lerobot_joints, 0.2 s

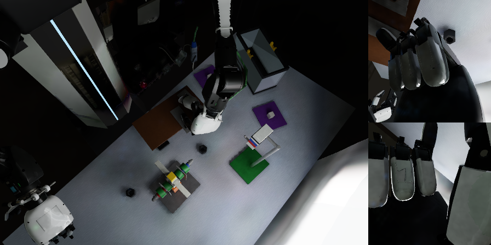R joints -62 -23 27 72 47 -120, 326 -344 129, 0 10 -99, -100 4 1, 43, tips 39 102 69, 40 34 75, 23 74 8, 39 72 -5, 53 72 -17. L joints 18 -61 66 -20 52 56, 284 170 118, -81 -43 -39, 54 -32 -78, 43, tips 29 -106 73, 31 -38 76, 19 -74 9, 32 -73 -5, 47 -73 -20. Camera 541 -50 857, -27 23 -93, 65 76 0
{"right_j1.pos": -61.7, "right_j2.pos": -23.4, "right_j3.pos": 26.5, "right_j4.pos": 71.7, "right_j5.pos": 47.3, "right_j6.pos": -120.2, "right_grip.pos": 46, "right_thumb_x.pos": 38.9, "right_thumb_y.pos": 101.8, "right_thumb_z.pos": 68.7, "right_index_x.pos": 39.8, "right_index_y.pos": 34.1, "right_index_z.pos": 74.7, "right_middle_x.pos": 23.4, "right_middle_y.pos": 73.8, "right_middle_z.pos": 8.2, "right_ring_x.pos": 38.6, "right_ring_y.pos": 71.8, "right_ring_z.pos": -4.9, "right_little_x.pos": 52.8, "right_little_y.pos": 72.4, "right_little_z.pos": -16.7, "left_j1.pos": 18.3, "left_j2.pos": -60.6, "left_j3.pos": 65.8, "left_j4.pos": -19.7, "left_j5.pos": 52.4, "left_j6.pos": 56.1, "left_grip.pos": 45, "left_thumb_x.pos": 29.3, "left_thumb_y.pos": -106.0, "left_thumb_z.pos": 73.0, "left_index_x.pos": 30.5, "left_index_y.pos": -38.4, "left_index_z.pos": 76.1, "left_middle_x.pos": 19.5, "left_middle_y.pos": -73.8, "left_middle_z.pos": 8.8, "left_ring_x.pos": 32.0, "left_ring_y.pos": -72.8, "left_ring_z.pos": -4.8, "left_little_x.pos": 47.3, "left_little_y.pos": -72.7, "left_little_z.pos": -19.9}

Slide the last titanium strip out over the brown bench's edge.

{"right_j1.pos": -61.7, "right_j2.pos": -23.4, "right_j3.pos": 26.5, "right_j4.pos": 71.7, "right_j5.pos": 47.3, "right_j6.pos": -120.2, "right_grip.pos": 53, "right_thumb_x.pos": 39.0, "right_thumb_y.pos": 100.9, "right_thumb_z.pos": 68.5, "right_index_x.pos": 39.8, "right_index_y.pos": 34.2, "right_index_z.pos": 74.7, "right_middle_x.pos": 23.4, "right_middle_y.pos": 73.8, "right_middle_z.pos": 8.2, "right_ring_x.pos": 38.6, "right_ring_y.pos": 71.8, "right_ring_z.pos": -4.9, "right_little_x.pos": 52.8, "right_little_y.pos": 72.4, "right_little_z.pos": -16.7, "left_j1.pos": 18.0, "left_j2.pos": -62.3, "left_j3.pos": 68.5, "left_j4.pos": -18.6, "left_j5.pos": 52.2, "left_j6.pos": 56.8, "left_grip.pos": 51, "left_thumb_x.pos": 29.4, "left_thumb_y.pos": -105.4, "left_thumb_z.pos": 72.8, "left_index_x.pos": 30.6, "left_index_y.pos": -38.9, "left_index_z.pos": 76.0, "left_middle_x.pos": 19.4, "left_middle_y.pos": -73.8, "left_middle_z.pos": 8.8, "left_ring_x.pos": 32.0, "left_ring_y.pos": -72.8, "left_ring_z.pos": -4.7, "left_little_x.pos": 47.3, "left_little_y.pos": -72.7, "left_little_z.pos": -19.9}
